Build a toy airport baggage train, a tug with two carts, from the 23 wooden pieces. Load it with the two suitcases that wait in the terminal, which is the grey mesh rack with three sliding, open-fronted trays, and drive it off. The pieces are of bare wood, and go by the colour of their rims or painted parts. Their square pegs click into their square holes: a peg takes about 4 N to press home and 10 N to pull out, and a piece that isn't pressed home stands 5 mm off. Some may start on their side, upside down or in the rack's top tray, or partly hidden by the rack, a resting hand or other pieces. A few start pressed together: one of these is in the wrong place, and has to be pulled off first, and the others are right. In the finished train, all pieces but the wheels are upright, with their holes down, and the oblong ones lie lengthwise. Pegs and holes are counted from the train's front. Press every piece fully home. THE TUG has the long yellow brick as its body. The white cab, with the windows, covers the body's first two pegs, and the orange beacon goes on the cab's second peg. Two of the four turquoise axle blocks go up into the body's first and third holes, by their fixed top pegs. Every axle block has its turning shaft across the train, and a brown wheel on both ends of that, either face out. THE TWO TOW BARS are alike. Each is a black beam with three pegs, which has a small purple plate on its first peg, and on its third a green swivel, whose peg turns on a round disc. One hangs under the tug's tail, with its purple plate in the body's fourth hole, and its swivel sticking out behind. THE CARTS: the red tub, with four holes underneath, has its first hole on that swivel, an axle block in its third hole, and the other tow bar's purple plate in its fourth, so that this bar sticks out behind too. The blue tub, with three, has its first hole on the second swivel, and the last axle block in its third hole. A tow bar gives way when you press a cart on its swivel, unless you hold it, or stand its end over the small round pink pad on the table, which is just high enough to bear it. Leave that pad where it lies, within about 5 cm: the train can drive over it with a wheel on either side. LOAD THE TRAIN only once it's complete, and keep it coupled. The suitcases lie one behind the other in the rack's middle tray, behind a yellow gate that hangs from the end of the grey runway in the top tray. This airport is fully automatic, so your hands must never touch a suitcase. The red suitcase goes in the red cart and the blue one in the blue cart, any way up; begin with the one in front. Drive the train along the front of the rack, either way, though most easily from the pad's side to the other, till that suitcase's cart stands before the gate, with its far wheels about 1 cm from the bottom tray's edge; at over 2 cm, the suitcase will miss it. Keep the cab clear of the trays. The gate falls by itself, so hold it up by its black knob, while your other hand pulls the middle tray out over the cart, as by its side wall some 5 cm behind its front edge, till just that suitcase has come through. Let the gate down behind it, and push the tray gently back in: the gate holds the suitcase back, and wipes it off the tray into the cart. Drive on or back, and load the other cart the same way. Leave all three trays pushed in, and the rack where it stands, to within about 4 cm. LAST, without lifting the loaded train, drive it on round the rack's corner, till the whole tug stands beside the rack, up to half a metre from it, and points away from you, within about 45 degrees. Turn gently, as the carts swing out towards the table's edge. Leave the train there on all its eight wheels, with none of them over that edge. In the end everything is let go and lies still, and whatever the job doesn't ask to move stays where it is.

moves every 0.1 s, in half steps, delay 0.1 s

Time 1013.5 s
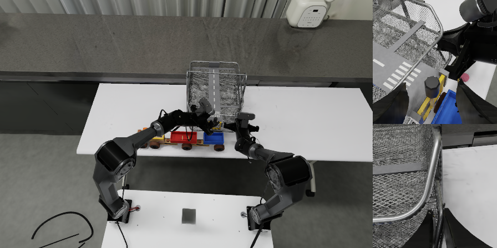C558 R562706386511543590599500487007 L528687371573558536544500410046

L511498505
L514498505
L511496505
L509494503
L504490501
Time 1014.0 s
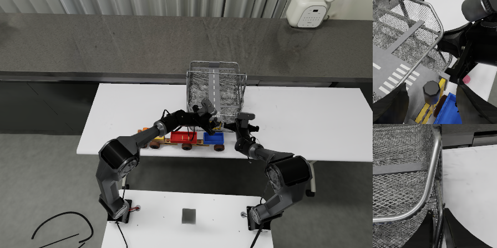C558 R562706386511543590599500487007 L530689372573558536544500410046

L503490500
L503488500
L503488500
L501488501
L501490501
L501490501
L501490501
L501488501
L501488501
L500488500
L500490500
L500490500
L500490500
L500490500
L500490500
L500490500
L500490500
L500490500
L500490500
L500490500
L500492500
L500490500
L500490500
L500492500501500499460
L500490500501500499460
L500490500501500499469
